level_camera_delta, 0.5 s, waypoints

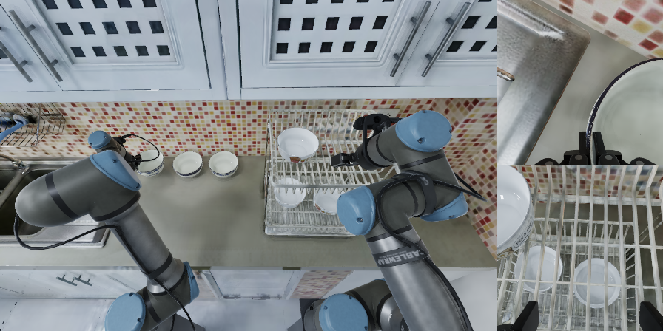R 298 556 452, -2 87 49, 100 1 3, 88. L -592 904 731, -2 95 33, 88 -13 45, 7. Camera 983, -2 78 63, 100 2 0

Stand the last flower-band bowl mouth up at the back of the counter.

L508513512502502501493
